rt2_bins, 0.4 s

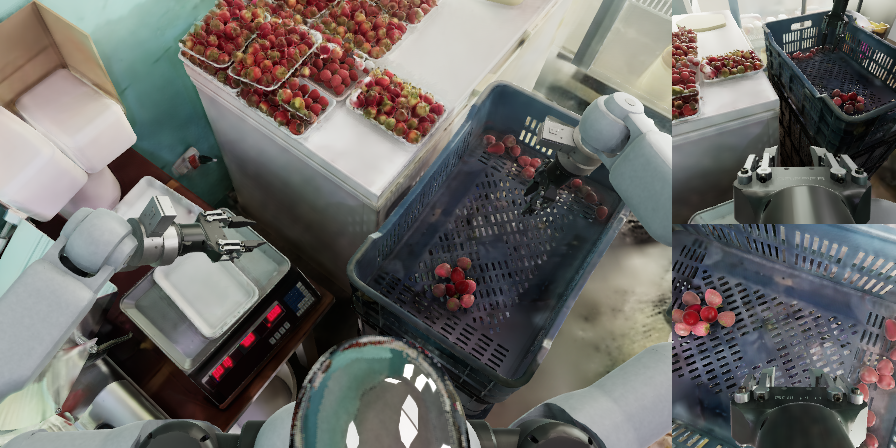R 523 -364 238, 4 20 -98, 96 -28 -2, 45. L 404 187 357, 36 -68 -64, -88 -48 1, 44. Camera -30 22 1277, 44 2 -90, 0 -100 -2

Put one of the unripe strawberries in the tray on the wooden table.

0 128 129 128 129 128 128 146 126 83 126 142 137 122 144
